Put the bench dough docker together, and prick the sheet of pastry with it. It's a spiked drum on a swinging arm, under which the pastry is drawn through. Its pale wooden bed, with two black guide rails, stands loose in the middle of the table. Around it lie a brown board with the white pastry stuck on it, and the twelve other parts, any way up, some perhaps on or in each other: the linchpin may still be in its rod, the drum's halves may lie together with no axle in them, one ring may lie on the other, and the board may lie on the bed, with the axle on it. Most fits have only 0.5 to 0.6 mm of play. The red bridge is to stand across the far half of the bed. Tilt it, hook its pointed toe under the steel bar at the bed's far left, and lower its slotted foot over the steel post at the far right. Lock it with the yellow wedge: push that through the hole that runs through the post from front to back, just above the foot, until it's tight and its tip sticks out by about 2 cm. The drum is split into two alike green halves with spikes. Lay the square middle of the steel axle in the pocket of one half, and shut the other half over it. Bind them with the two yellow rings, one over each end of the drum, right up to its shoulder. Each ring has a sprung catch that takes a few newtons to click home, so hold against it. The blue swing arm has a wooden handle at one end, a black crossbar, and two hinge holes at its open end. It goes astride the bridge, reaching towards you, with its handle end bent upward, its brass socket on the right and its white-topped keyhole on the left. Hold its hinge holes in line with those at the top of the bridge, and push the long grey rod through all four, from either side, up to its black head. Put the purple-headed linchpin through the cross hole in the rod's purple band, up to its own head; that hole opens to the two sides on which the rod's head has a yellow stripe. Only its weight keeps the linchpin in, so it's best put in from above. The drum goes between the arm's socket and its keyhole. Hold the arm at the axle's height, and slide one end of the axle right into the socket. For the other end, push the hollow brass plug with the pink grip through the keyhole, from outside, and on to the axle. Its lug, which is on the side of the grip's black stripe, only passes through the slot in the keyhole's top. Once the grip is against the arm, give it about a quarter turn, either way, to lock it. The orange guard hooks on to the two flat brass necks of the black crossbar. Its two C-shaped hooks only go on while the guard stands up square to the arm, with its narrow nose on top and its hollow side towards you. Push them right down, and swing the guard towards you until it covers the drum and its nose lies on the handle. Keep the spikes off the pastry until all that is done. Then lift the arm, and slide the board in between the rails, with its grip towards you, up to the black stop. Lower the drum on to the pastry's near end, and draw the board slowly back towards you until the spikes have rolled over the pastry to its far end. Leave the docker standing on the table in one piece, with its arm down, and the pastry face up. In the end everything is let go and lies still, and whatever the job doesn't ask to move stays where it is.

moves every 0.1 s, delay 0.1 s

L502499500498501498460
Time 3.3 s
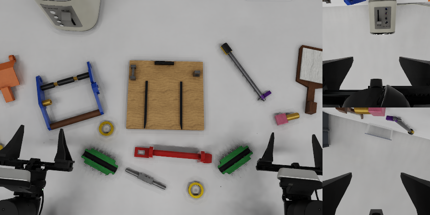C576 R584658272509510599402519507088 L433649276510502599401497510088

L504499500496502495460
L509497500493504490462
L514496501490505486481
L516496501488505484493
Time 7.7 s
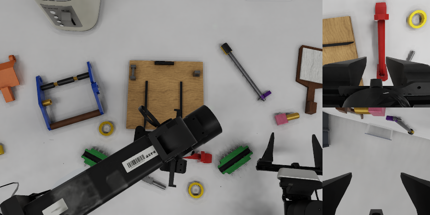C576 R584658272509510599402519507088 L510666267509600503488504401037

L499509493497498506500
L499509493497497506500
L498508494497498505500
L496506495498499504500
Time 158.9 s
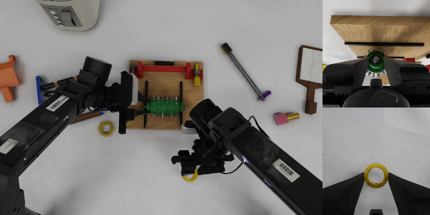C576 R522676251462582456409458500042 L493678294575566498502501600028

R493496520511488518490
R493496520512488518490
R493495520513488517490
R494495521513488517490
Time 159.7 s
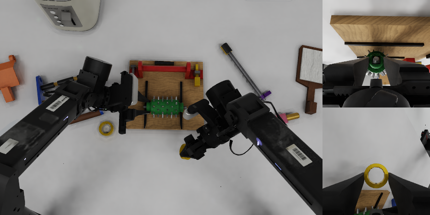C576 R520674266442574467436433462042 L493678294575566498502501600028

R497493521517489515490
R498493521517489515490
R499492521518490514490
R499491521518490514490
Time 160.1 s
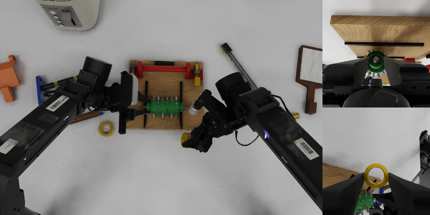C576 R520672273434570474453434442042 L493678294575566498502502600028

R500491521519490514490
R501491520519490513490
R501491520520490512490
R502490520520491512490
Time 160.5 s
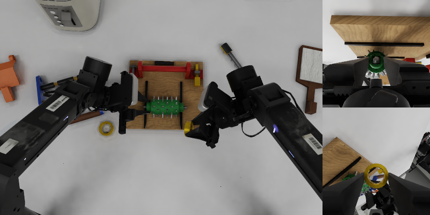C576 R522670280427565481469443423042 L493678294575566498502502600028

R502490520521491512490
R503490520521491511490
R504489519521491511490
R505489519521492510490
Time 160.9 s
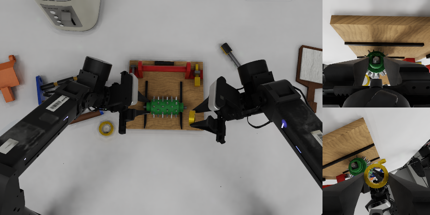C576 R524667287421560489483462409042 L493678294575566498502502600028

R505494518521492509490
R505499518522492509490
R503509515518493508490
R500516510513495506490
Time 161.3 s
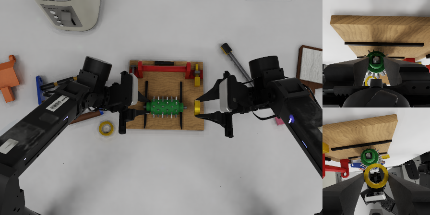C576 R527667294416555497494484401042 L493678294575566498502502600028

R498516507509497504490
R496512505506498504490
R494509503504498503490
R494507501502499503490
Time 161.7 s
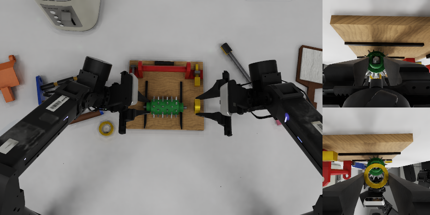C576 R527673296415553500497494400042 L493678294575566498502502600028

R494505501
R495505501
R494505500
R494505500
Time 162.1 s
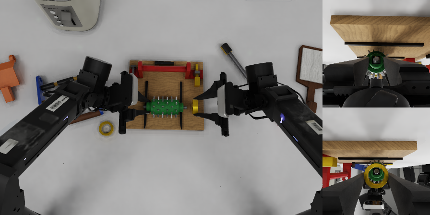C576 R526676297415552500497496400042 L493678294575566498502502600028

R495504500
R497502500
R497500500
R497499500
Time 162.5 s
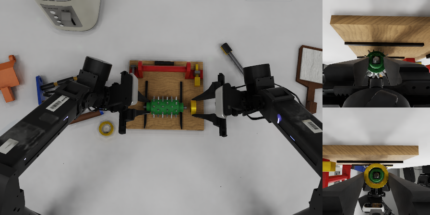C576 R525678297415552500497496400042 L493678294575566498502502600028

R497499499
R498499499
R498499499
R498499500
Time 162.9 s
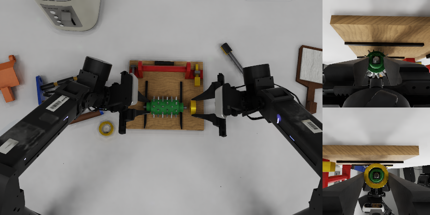C576 R525678297414552500497496400042 L493678294575566498502502600028

hold
hold
hold
hold
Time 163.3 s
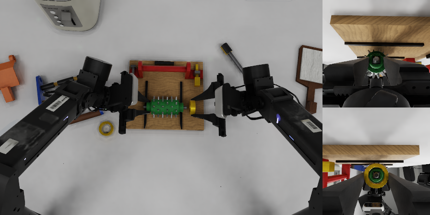C576 R525678297414551500498496400042 L493678294575566498502502600028

R497499500 L500500500
R495499500
R494500500 L500499500
R495500501
R495501501
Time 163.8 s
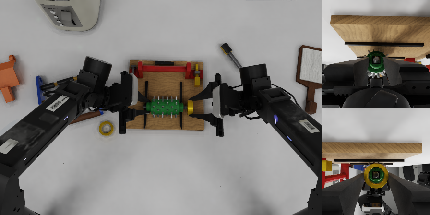C576 R523678297414550499498495400042 L493678294575566498502502600028

R495501501
R496501501
R496502501
R496502501
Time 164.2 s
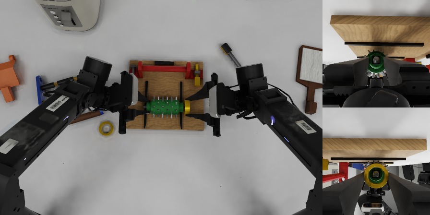C576 R521677297413550499498495400042 L493678294575566498502502600028

R496502501
R496502501
R495501501
R493499500501499500490 L503497498500501498490
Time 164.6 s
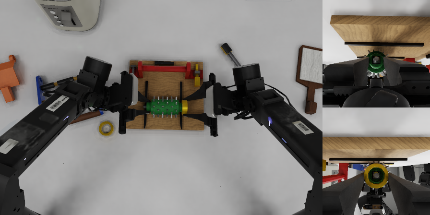C576 R519678297414550499498495400042 L493678294575566498502502600028

R492497498501498502490 L506495497501502497490
R491495497501497503490 L509493496501503495490
R488493496501497504490 L512490495501504494490
R489492496501497504490 L513490495501504493490
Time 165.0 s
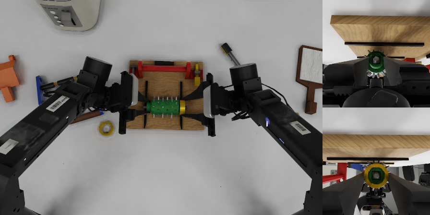C576 R517678297414550499498495400042 L494678294575566498502501600028

R490492496501496504490 L512489495501505493490
R490491495502496504490 L513488495501505493490
R489491495502495505490 L514487494501506492490
R491493496502496504490 L512489495501505493490
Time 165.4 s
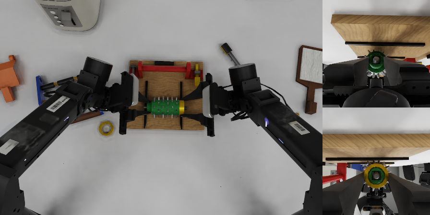C576 R517678297413550499498495400042 L494678294575566498501502600028

R493494497502497503490 L510491496501504494490
R493494497502497503490 L510491496501504494490
R494495498502498502490 L508493497501503495490
R496497499502498501490 L505495498501502497490
R496497499 L505495499501502497490
R498498500501499500490 L503497499501502498490
R500500501 L501499500501501499490
R500500501501500500490
L501498500
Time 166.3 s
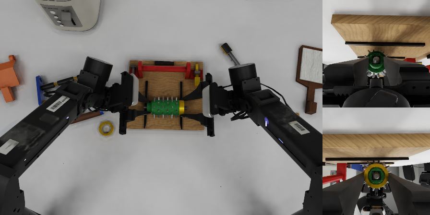C576 R517678297413550499498494400042 L494678294575566498502502600028

L501498500
L501498500
L501498500
L501499500
L501498500
L501498500
hold
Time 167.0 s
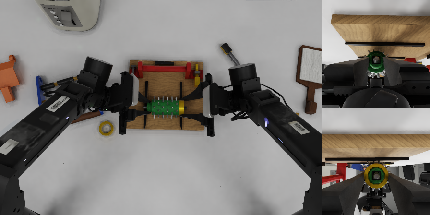C576 R517678297413550499498495400042 L494678294575566498502502600028

L502499500
L502499500
hold
L502499500
hold
L501499499
L501498499
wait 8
L501499499500500499517
L501499499500500499517
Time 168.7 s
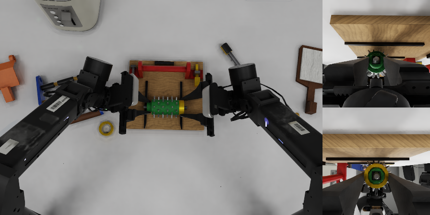C576 R517678297413550499498495400042 L494678294575566498502501600028

L500500500500500500514
L499502503
L498502503
L498502503
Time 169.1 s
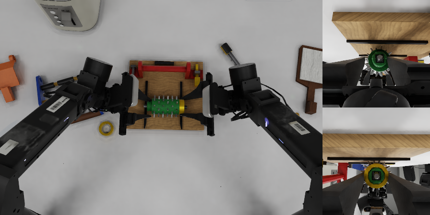C576 R517678297414550500498496400042 L494677293576564496503502600043

L499502503
L498502503
L499502502
L499502501
L499502501
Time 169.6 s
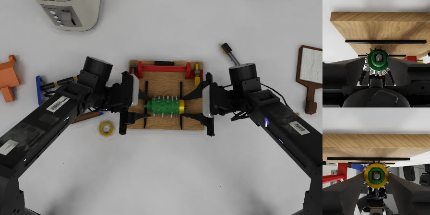C576 R517678297414550500498496400042 L494677294576565497503501600043

L499502501
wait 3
L495497500
L490493500
L482484500
L477476499
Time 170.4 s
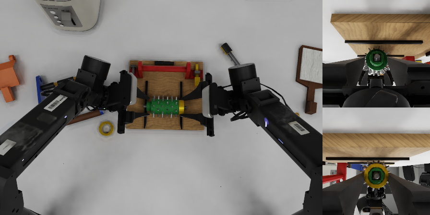C576 R517678297414550499498496400042 L492676295575566498502500600043

L482463497499501501518
L489455494498502503518
L494459489498502507510
L495470485497501510500
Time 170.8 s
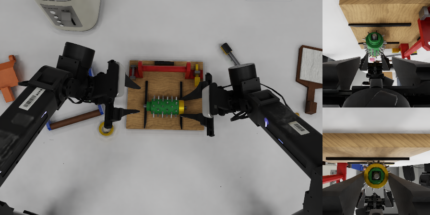C576 R517678297414550499498496400042 L487661295574567498503499600060

L496496481496502516500
L496516480497503519500
L493527480498504521500
L491529482499504522500
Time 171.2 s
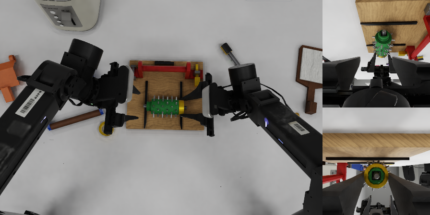C576 R517678297414550499498495400042 L487659290560580495507501600061

L489527483500504522500
L488525483500504522500
L486522485501505521500
L485520485501505521500
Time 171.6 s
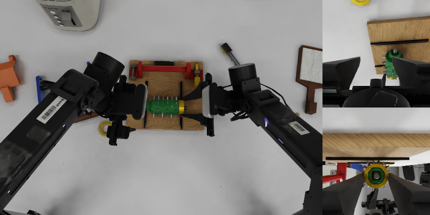C576 R517677297413550499498495400042 L485669284536593493513502599061

L484517486502505521500
L483515486503506522500
L482513487504506521500
L482511488504506521500
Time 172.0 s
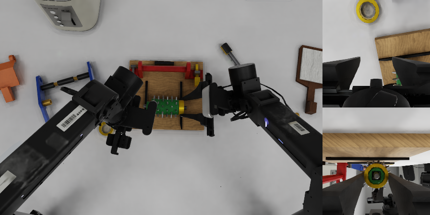C576 R517677297413550499498495400042 L481675279511599497522501598061

L481508490504507521500
L481506491505507520500
L481503493505507520500
L482501494506508520500
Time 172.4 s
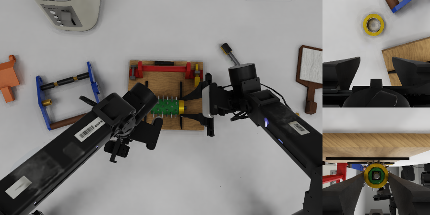C576 R517677297413550499498495400042 L476679276486599505531500595061

L483498495506508520500
L483497496507508519500
L483495497507509519500
L485493498508509519500
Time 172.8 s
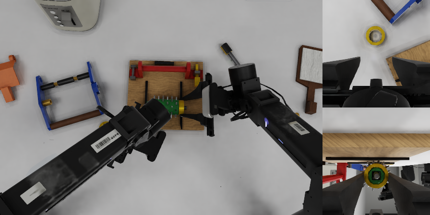C576 R517677297413550499498495400042 L472679275466592517543499590061

L487490499508510519500
L487489499508510519500
L489494500508510518500
L491500501509510517500
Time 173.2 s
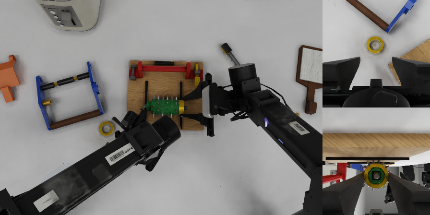C576 R517677297413550499498495400042 L469677275451581533555499583061

L493504502506506512500
L494505502504503507500
L494505502503502505500
L495504500502502505500
